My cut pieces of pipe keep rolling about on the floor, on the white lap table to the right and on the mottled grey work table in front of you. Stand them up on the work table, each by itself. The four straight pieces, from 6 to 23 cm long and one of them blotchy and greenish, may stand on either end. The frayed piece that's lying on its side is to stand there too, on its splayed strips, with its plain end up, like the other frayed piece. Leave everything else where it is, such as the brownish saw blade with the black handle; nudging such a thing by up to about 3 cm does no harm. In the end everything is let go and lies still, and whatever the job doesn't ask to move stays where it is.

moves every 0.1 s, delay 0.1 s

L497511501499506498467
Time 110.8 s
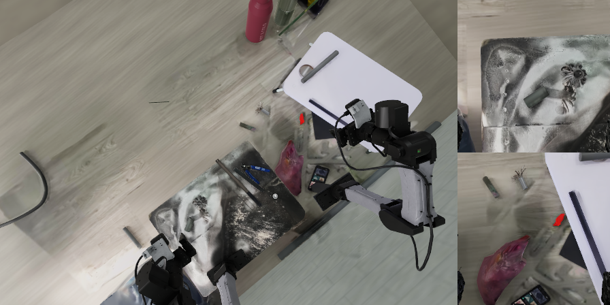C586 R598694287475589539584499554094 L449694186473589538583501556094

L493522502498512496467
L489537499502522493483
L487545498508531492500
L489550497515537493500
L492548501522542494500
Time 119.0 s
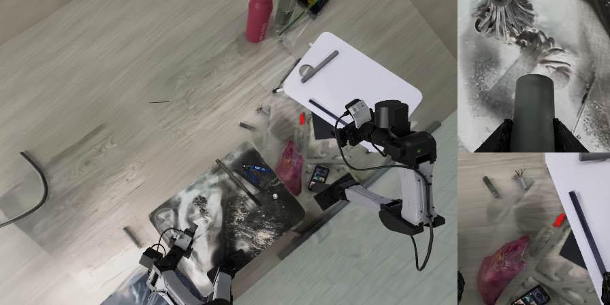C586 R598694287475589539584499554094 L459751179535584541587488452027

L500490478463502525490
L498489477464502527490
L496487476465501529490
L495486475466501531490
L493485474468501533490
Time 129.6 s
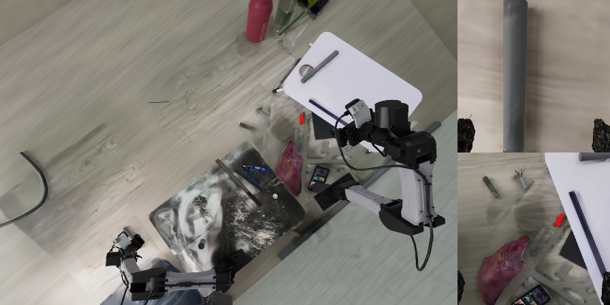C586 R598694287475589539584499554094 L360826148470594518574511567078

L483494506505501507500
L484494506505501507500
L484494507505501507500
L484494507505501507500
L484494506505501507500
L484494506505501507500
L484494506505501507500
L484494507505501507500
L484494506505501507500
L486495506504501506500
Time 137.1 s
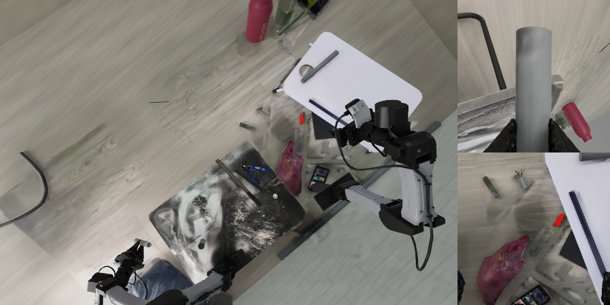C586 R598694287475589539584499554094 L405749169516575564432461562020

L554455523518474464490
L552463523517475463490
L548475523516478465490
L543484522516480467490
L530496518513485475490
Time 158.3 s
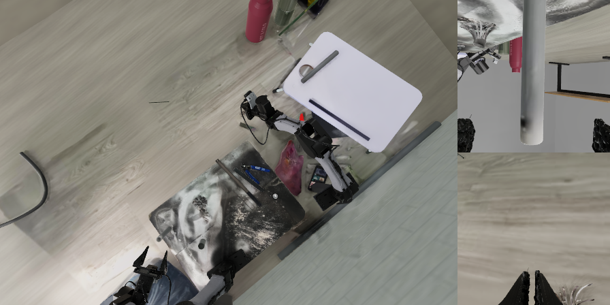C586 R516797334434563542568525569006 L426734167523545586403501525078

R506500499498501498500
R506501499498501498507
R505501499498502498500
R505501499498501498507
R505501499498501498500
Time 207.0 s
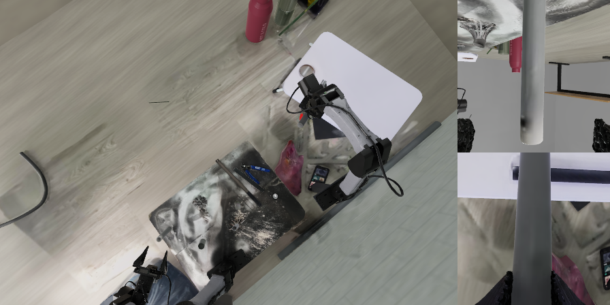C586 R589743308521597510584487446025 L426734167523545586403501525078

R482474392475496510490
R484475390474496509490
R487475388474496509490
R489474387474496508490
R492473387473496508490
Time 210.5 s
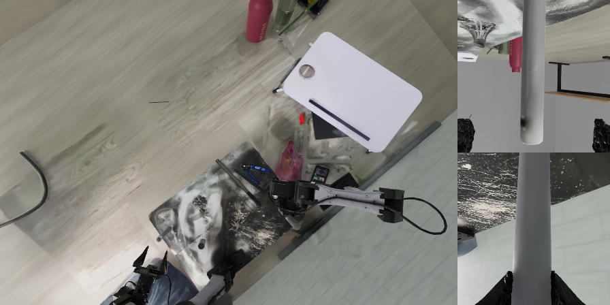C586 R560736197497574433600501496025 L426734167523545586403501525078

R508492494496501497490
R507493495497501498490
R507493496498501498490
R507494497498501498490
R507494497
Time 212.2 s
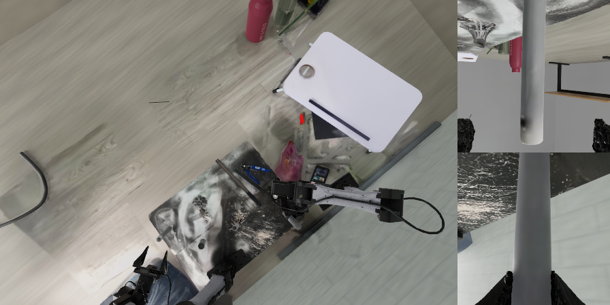C586 R564741194500570428600496496025 L426734167523545586403501525078

R499508503500500500490
R499509505501500500490
R500500500500500500490
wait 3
R500500501500500500540
R499500501500500500540
R500500501500500500540
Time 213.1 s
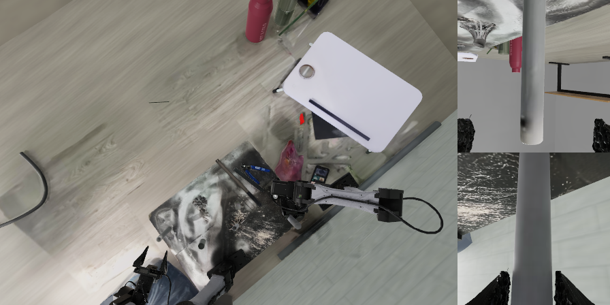C586 R564741194500570428600496496063 L426734167523545586403501525078

R500500501500500500515
R499500501500500500510
hold
hold
hold
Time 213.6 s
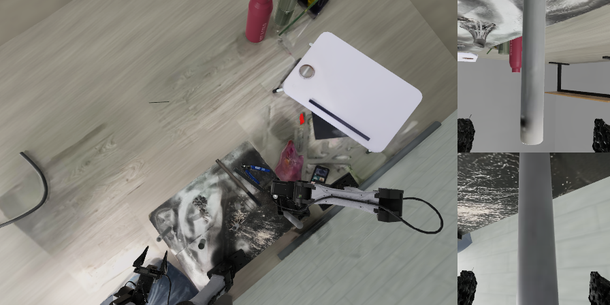C586 R564741194500570428600496496077 L426734167523545586403501525078

hold
hold
hold
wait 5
R500494512
R500489524
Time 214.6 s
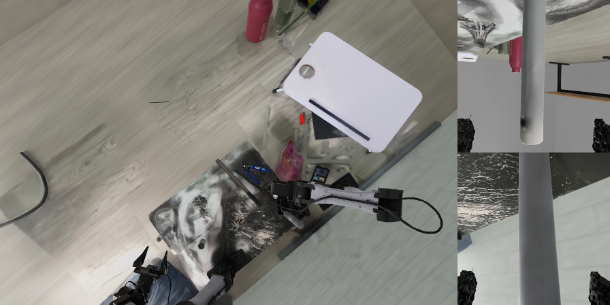C586 R564741195500570428600496496077 L426734167523545586403501525078

R501484535
R506483536
R512485530501497497500
R515488524501496496500
R516490517501496495500
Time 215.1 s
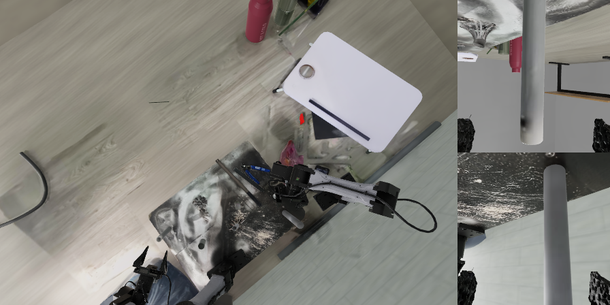C586 R560735208494569428600500492077 L426734167523545586403501525078

R515492514501496495500
R514493512501497495500
R512494511501497495500
R512495510501498495500
R511496509501498495500
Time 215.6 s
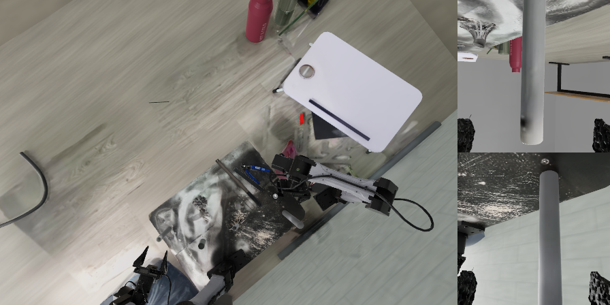C586 R561733214495569428600501494077 L426734167523545586403501525078

R511496509501498494500
R510495509501498494500
R510496508501498495500
R511497504500498495500
R512498502500499495500
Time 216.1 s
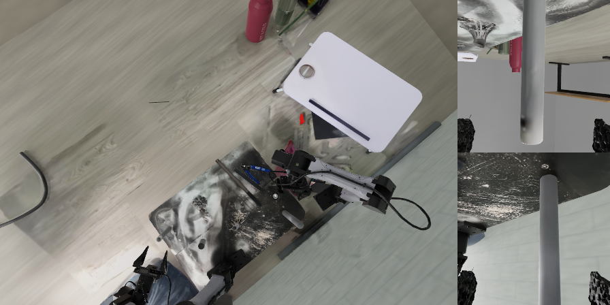C586 R561732217496569428600500494077 L426734167523545586403501525078

R511499501500499495500
R510499501501499495500
R510499500501499495500
R510499500501499494500
R510499500501499494500
R510499500500499494500
R510499500500499495500
R510499500500499495500
R509499500500499495500
R509499500500499495500
R509499500500499495500
R509499500501499495500
R509499500501499495500
R509499500500500495500
R509499500501499495500
R509499500501499495500
R509499500500500495500
R509499500501499495500
R509499500501499495500
R509499500501499495500
R509499500501499495500
R509499500500500495500
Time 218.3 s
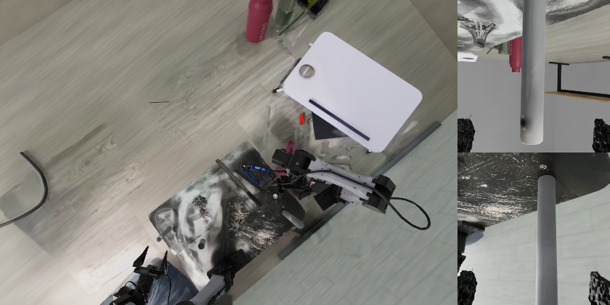C586 R562732217497569428600500495077 L426734167523545586403501525078

R508498500500500495500
R506498500500500496500
R505499501500500497500
R504499501
R503499501
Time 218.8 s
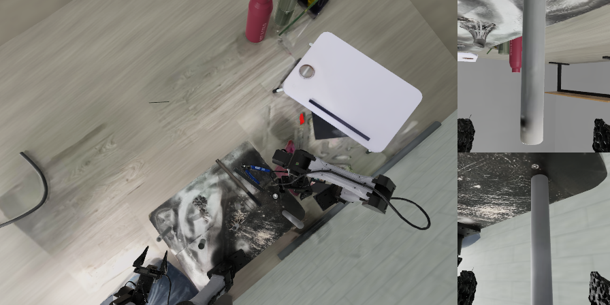C586 R563731217499569428600497496078 L426734167523545586403501525078

R503499501
R503499501
R503499501
R503499501
R503500501
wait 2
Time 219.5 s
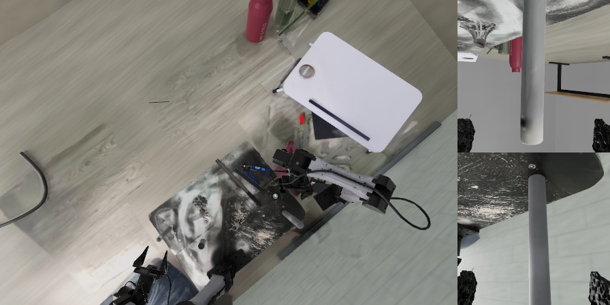C586 R564731217499569428600496496078 L426734167523545586403501525078

hold
hold
hold
hold
hold
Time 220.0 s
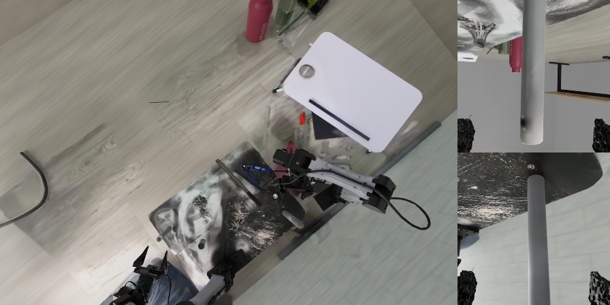C586 R564731217500569428600496496078 L426734167523545586403501525078

done
